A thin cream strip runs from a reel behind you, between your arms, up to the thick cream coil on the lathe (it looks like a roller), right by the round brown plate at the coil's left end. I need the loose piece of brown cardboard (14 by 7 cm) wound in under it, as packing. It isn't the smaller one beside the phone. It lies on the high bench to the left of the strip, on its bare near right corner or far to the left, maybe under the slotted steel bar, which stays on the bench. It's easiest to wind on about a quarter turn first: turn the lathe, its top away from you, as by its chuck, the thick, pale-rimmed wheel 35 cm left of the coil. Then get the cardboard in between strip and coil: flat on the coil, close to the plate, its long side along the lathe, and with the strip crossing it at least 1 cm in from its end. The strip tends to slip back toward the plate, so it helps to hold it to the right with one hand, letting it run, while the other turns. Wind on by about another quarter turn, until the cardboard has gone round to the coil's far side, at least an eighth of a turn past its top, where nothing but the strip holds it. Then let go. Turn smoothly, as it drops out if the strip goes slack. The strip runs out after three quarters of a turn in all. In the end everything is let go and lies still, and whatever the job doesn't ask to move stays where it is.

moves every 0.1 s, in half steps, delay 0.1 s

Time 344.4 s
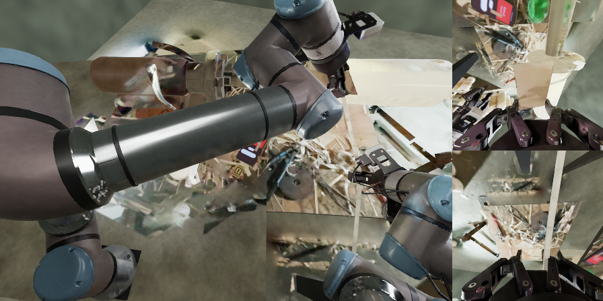C561 R596661311506586550401500512050 L577605357560578518515467593064

L737548485
L722560478
L672588477
L630610481
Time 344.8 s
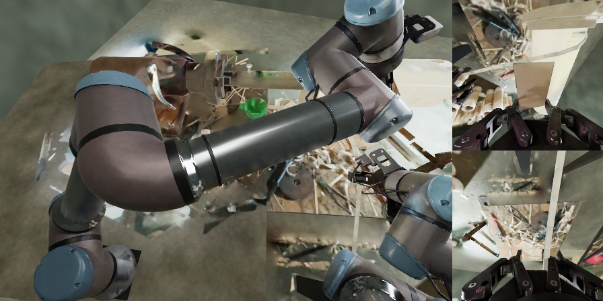C561 R596661311506586550401500512050 L605610357560578519514466593064

L581630484
L548640490
L526626494
L513610495
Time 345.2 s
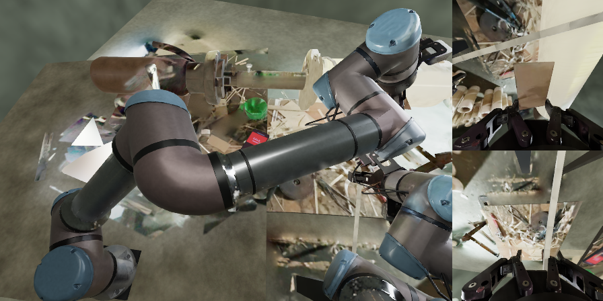C561 R596661311506586550401500512050 L617624355560578519514466593064

L507578496
L502552496
L502530496
L501518497
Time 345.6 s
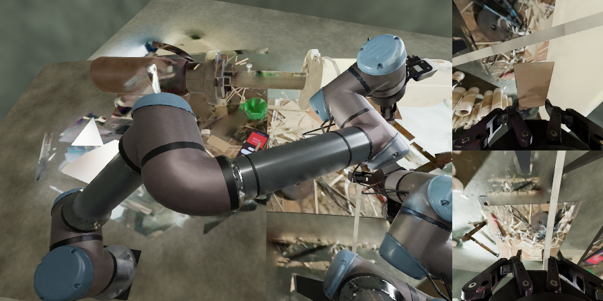C561 R596661311506586550401500512050 L618633355560578519514466593064

L501512497
L502510499
L502508499
L502504499
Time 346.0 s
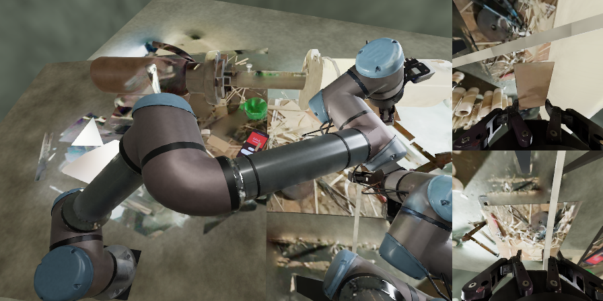C561 R596661311506586550401500512050 L618635355560578519514466593064

hold
hold
hold
hold
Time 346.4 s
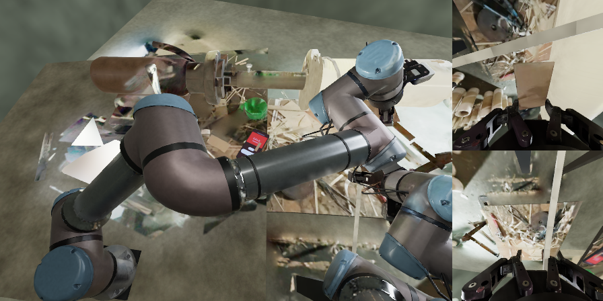C561 R596661311506586550401500512050 L619636355560578519514466593064

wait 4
L485498502
L470498504
L433496509
L404490515502498499490
L382484521
L373476524
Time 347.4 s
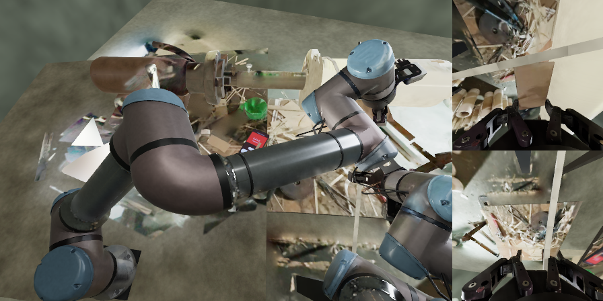C561 R596661311506586550401500512050 L612635355560578519514466593064

L393452531
L415432537
L446424553499498498490
L466424569497498499490
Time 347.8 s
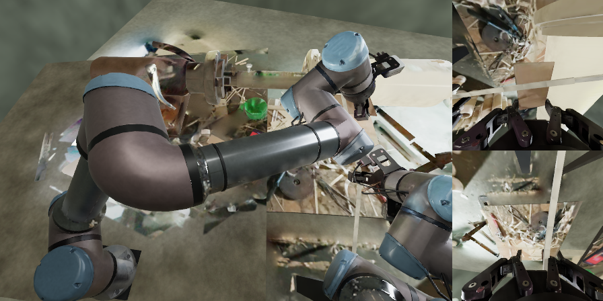C561 R596661311506586550401500512050 L599631359560578520513466593064

L485432585495500499490
L497436597493500500490
L504452600491500501490
L506460601491500501490
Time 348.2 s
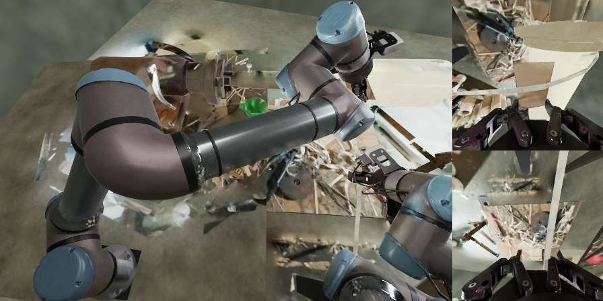C561 R596661311506586550401500512050 L597622368560578519513468594064

L505470587493500500490
L505482571494500501490
L502492559
L504498549496500500490
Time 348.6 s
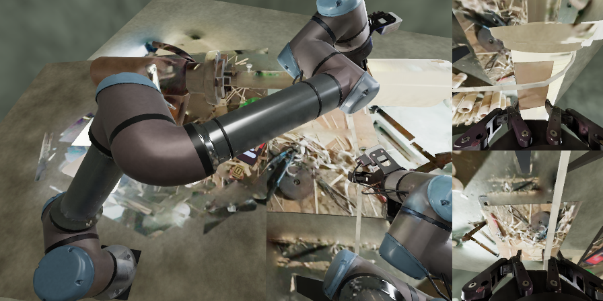C561 R596661311506586550401500512050 L598618378560579516513471595064

L502500534
L500502523
L499502514
L498502508
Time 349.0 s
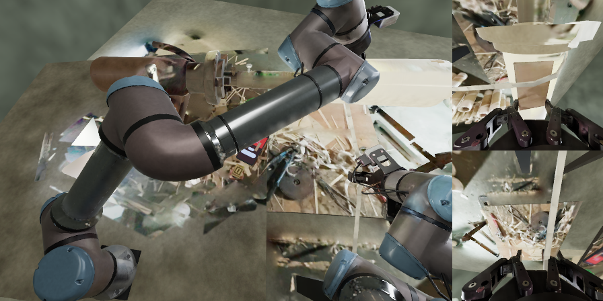C561 R596661311506586550401500512050 L598618383560579515513472595064

L499502505
L499502503
hold
hold
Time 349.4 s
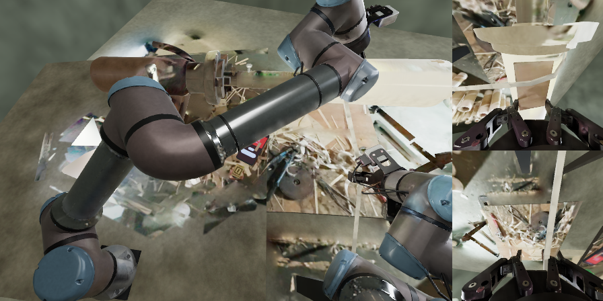C561 R596661311506586550401500512050 L598618383560579515513472595064

hold
hold
hold
hold
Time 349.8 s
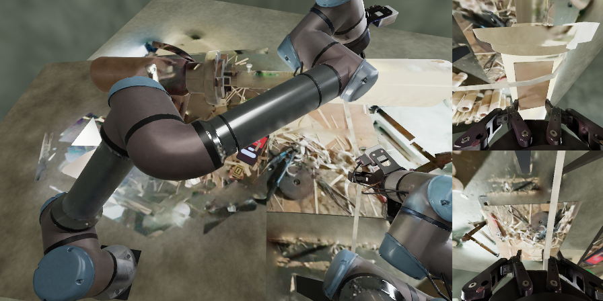C561 R596661311506586550401500512050 L598618383560579515513472595064

hold
L500500500500500500517
L500500500500500500517
L500500500500500500517
L500500500500500500517
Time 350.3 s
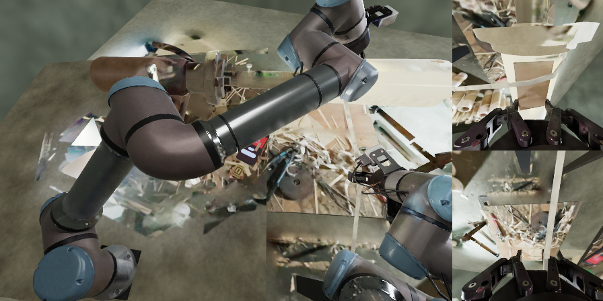C561 R596661311506586550401500512050 L598618383560579515513472595068

L500500500500500500510
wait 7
L495484496
L493468492
L478432483498498501480
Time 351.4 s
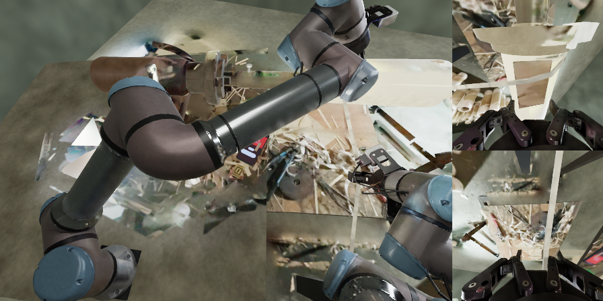C561 R596661311506586550401500512050 L598618383560579515513472595081

L466396474498494501480
L423394476495476503480
L385402482491458505490
L352426490488442507494
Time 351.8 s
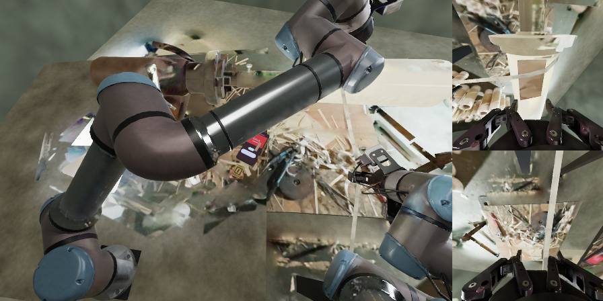C561 R596661311506586550401500512050 L594608382559579516510474596064

L330444496486432508500
L321456499485426506500
L315462502485424506500
L312466504485422506500
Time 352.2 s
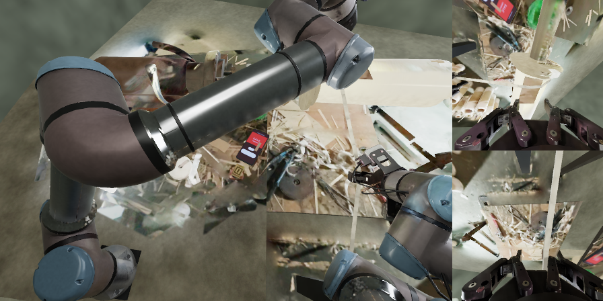C561 R596661311506586550401500512050 L575601381550583526485479597061

L309466507483422507500
L303472510483420507500
L301476513482420506500
L297486523483420503500
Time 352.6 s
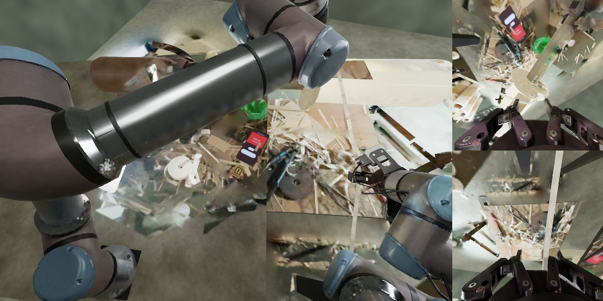C561 R596661311506586550401500512050 L553597382538586534455485588062

L294496529482420501500
L292504537483422499500
L291510543482422497500
L290514546484422496500
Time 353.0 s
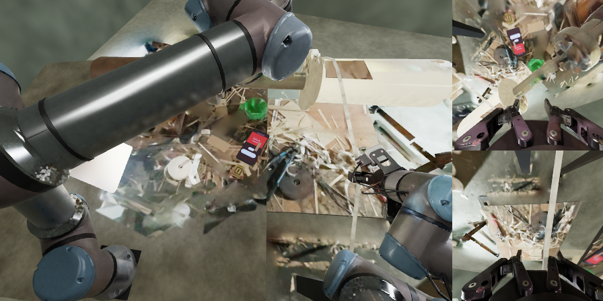C561 R596661311506586550401500512050 L528597385525589538429490570062

L290516546483420494500
L291516547483420494500
L291516547483420494500
L306534550484426496500
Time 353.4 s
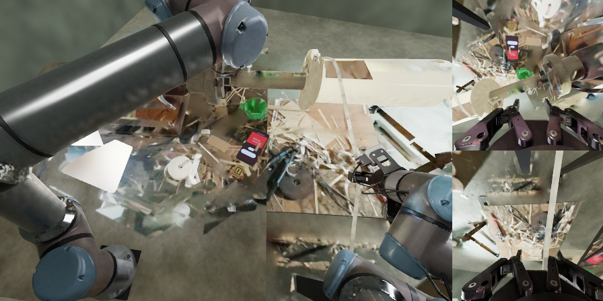C561 R596661311506586550401500512050 L503599391514592538410496543062

L323550551485434495500
L374570549489452497500
L418584546493468497500
L457580537496482498500
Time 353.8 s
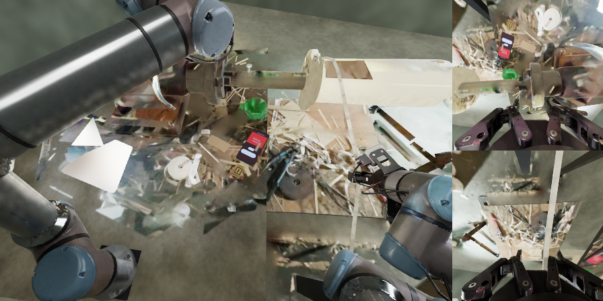C561 R596661311506586550401500512050 L482604397506594535401499517062

L481578530497492499500
L492556521
L496536514
L498520508500500500460
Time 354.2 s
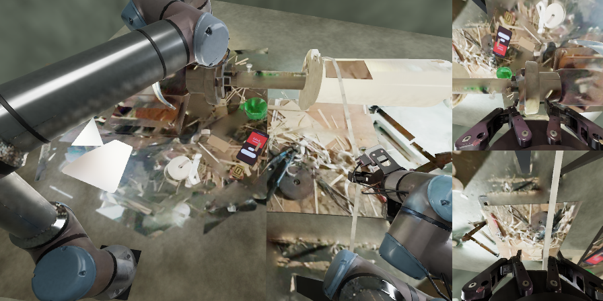C561 R596661311506586550401500512050 L479613401504594534401500512062

L499510503500500500460
L498506501500500500460
hold
L500502500500500500460
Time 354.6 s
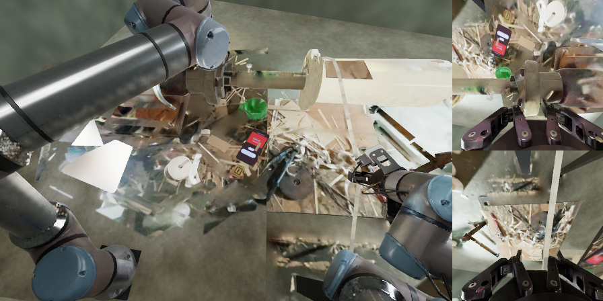C561 R596661311506586550401500512050 L479615402504594534401500512044

L500502500500500500460
L500502500500500500460
L500502500500500500460
hold
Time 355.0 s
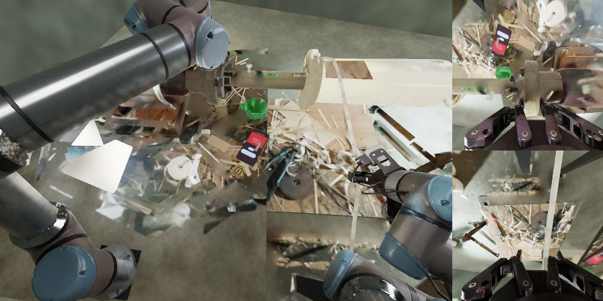C561 R596661311506586550401500512050 L479615402504594534401500512040

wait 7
L500500500
L499498503
L501498509496500500490
L502496515494500501490
L504496526489500502490
L503496533488500503490
L505500544485500502490
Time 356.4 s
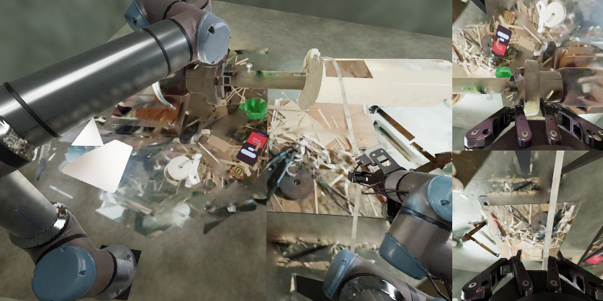C561 R596661311506586550401500512050 L479615403504595531401500512040

L505502551483500503490
L505508555482500501490
L507512559480500502490
L500500500500500500490
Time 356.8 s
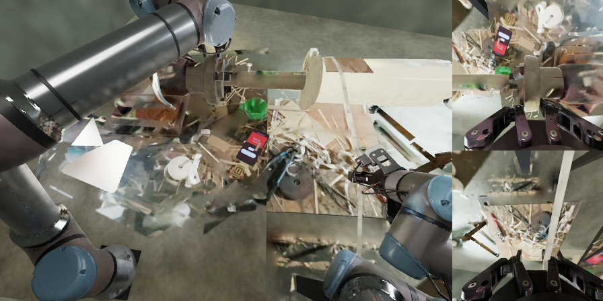C561 R596661311506586550401500512050 L479615407503597526401500512040

hold
L498496480
L497494479
L498496480
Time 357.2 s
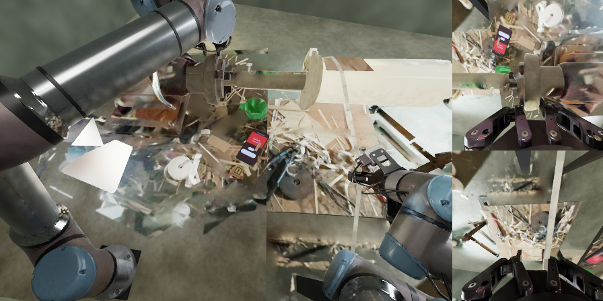C561 R596661311506586550401500512050 L479615409503597526401500512040

L499496487
L499496491
L499496494
L500498496
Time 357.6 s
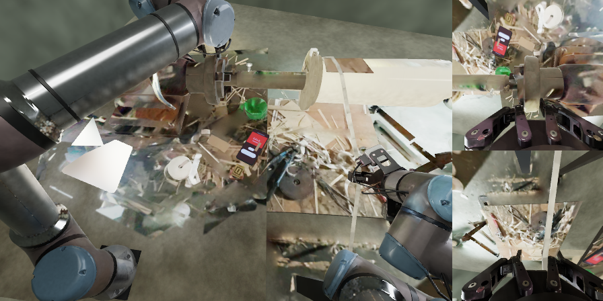C561 R596661311506586550401500512050 L479615407503596526401500512040

L500498496
L500498496
L500498496
L500498496
L500498496
L500498496
L500498496
L500498496
L500498496
L500498496
L500498496
L500498496
L500498496
L498498497
L498498497
L498498497
L501498497
R498500501 L499496498
R496500500 L500496500497500502490
R491498501 L500496507
R489498502 L501496513494500501490
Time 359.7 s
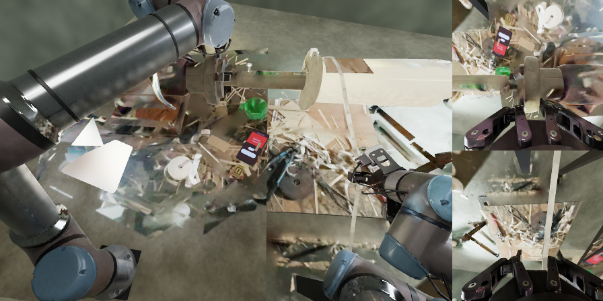C561 R596661311506586550401500512050 L479615407503597526401500512040

R485496502 L503498524492500502490
R483496503 L503500533489500502490
R479496503 L506506541487500501490
R475496505 L505510548485500502490
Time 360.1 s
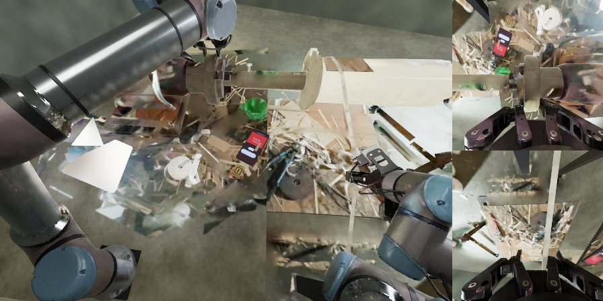C561 R594661311506586550401500512050 L479615409502597522401499512040

R471494506 L506516550482500501490
R468494505 L506522553482500501490
R464494505 L506528550480500502490
R459494506 L505532548480498502490
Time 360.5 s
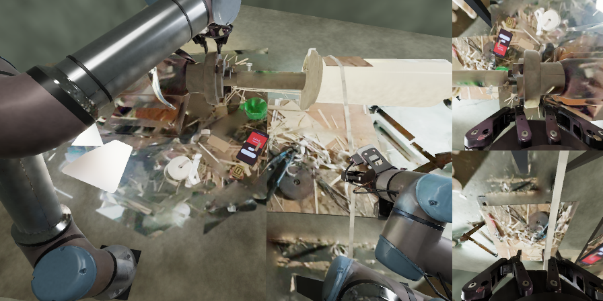C561 R591660312506586550401500512050 L480617414502599515401500512040

R457494507 L506538545480498502490
R455492506 L505542544480500502490
R457492507 L505546539480500502490
R459492506 L504550535479500503490
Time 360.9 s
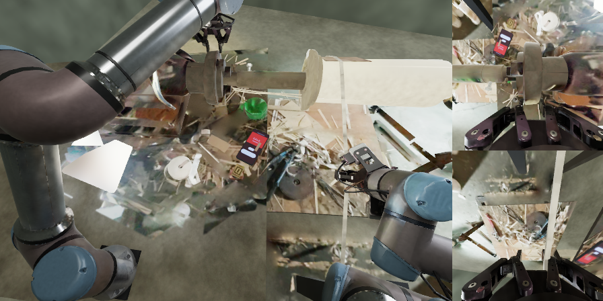C561 R586660312506586550401500512050 L481621420501600507401500512040

R462494506 L504554530479500503490
R464494505 L504558526479500503490
R468494505 L502560520479500503490
R473494505 L502562515479500503490
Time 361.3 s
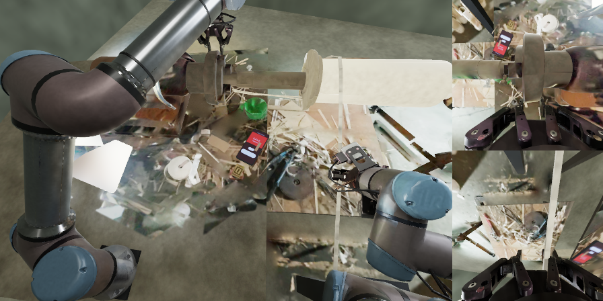C561 R581659313506586550401500512050 L481626424500600499401500512040

R477496504 L502560511480500502490
R479496503 L501556506480500502490
R500500500 L500500500500500500490
R500500500 L500500500
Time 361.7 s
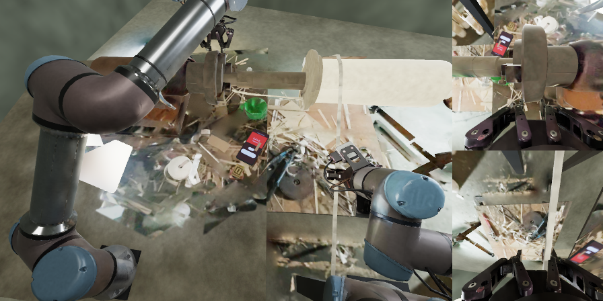C561 R578659313506586550401500512050 L481631426499600493401500512040

L499486498
L499482498
L500482496
L500484496
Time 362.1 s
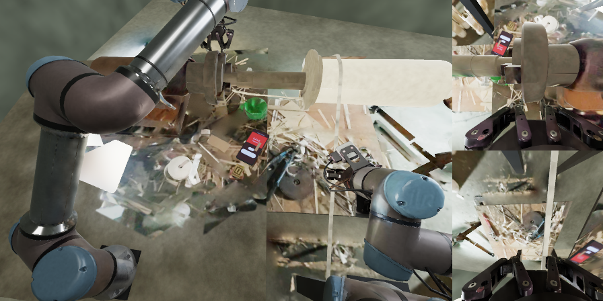C561 R578659313506586550401500512050 L481632426499600494401500512040

L499486498
L499488498
L499490498
L499490498
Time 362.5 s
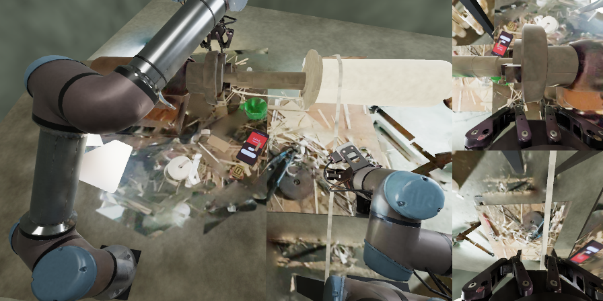C561 R578659313506586550401500512050 L481631426499600494401500512040

L499490498
L500490500
L500494500
hold
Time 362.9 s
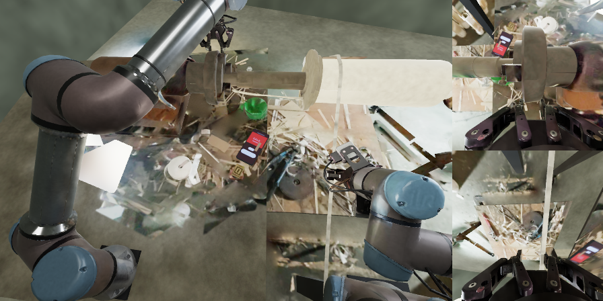C561 R578659313506586550401500512050 L481630426499600494401500512040

hold
hold
hold
hold
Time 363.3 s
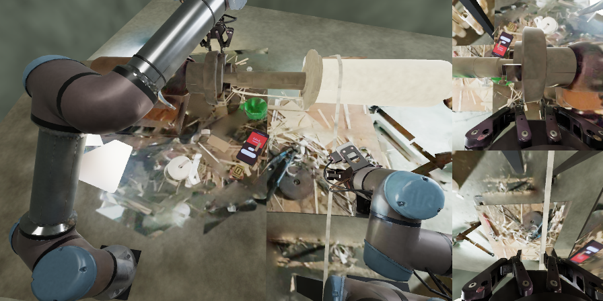C561 R578659313506586550401500512050 L481630426499600494401500512040

hold
L500502504497500499490
R498500501 L501504506
R496500500 L501514509
R494498501 L503526512495500499490
R492498502 L502540515491500501490
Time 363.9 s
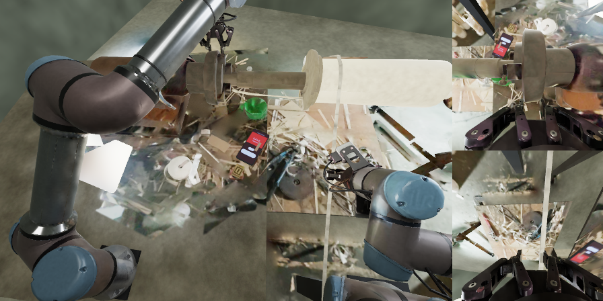C561 R578659313506586550401500512050 L481629425499600493401500512040

R490496503 L502552515488500500490
R492498502 L502554511487500501490
R492498502498500501500 L502556508487500501490
R495498503 L500548504489500502490
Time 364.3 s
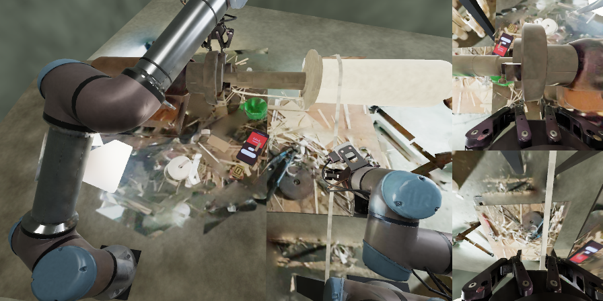C561 R577659313506586550401500512050 L481632427499599490401500512040

R497498502 L501542502491500501490
L500534500494500501490
L499528498
L499524498
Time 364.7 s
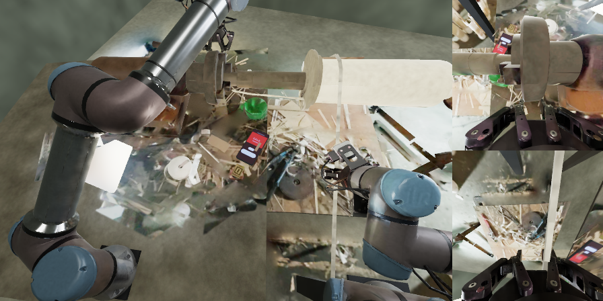C561 R576659313505587549401499512050 L481635428499599487401500512040

L501522497
L501522497
L501520497
L501518497
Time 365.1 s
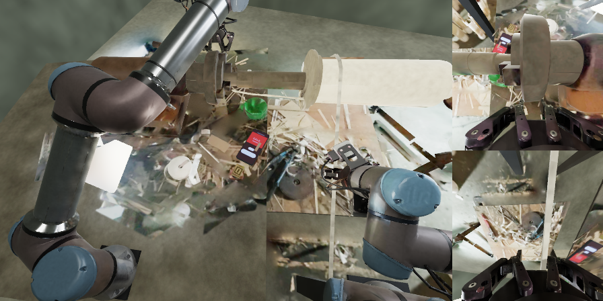C561 R576658313505587549401499512050 L481636428499599487401500512040

L501518497
L501518497
L499518498
L499518498
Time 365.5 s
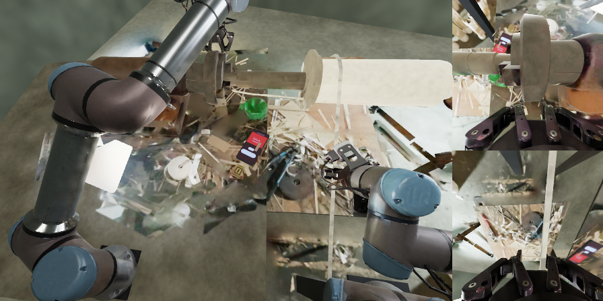C561 R576658313505587549401499512050 L481636428499599487401500512040

L499518498
L501518497
L501518497
L501518497
R500500500500500500537 L501518497497500502534
R500500500500500500537 L501518497497500502534
R500500500500500500537 L499518498497500502534
R500500500500500500537 L499518498496500500534
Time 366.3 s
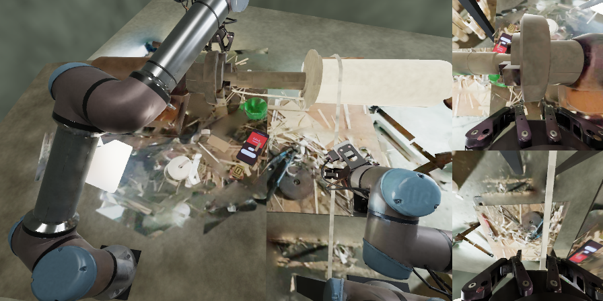C561 R576658313505587549401499512059 L481636427499599487401500512043

R500502500500500500521 L502516499497500499528
R500500500500500500505 L503510501497500499513
L502508499
L500506500
